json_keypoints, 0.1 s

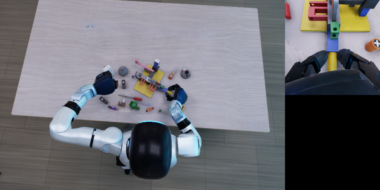R 280 -116 33, 36 58 -73, 87 -48 5, 16, tips -16 79 126, -15 101 124, -51 51 53. L 295 213 187, 71 17 -68, 4 -98 -20, 27, tips 3 65 126, 3 99 132, 43 43 56. Camera 31 27 996, 23 1 -97, 3 -100 0
{"right": {"points": [236.6, -185.7, 120.0, 264.4, -107.3, 31.7, 295.4, -124.5, 33.4], "thumb": [-15.7, 79.1, 125.5], "index": [-14.6, 101.3, 124.1], "middle": [-51.3, 50.9, 53.4]}, "left": {"points": [210.1, 192.5, 269.3, 296.2, 189.8, 182.6, 294.5, 235.5, 192.1], "thumb": [2.6, 65.3, 126.3], "index": [3.4, 99.0, 131.7], "middle": [42.7, 42.5, 56.4]}}

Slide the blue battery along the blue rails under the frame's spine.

{"right": {"points": [239.1, -186.0, 121.2, 271.8, -110.9, 33.0, 289.4, -120.4, 33.7], "thumb": [-15.7, 79.2, 125.5], "index": [-14.6, 101.4, 124.1]}, "left": {"points": [210.2, 192.6, 269.3, 296.4, 187.4, 181.9, 294.5, 238.2, 192.6], "thumb": [2.5, 65.6, 126.2], "index": [3.2, 98.3, 131.5]}}
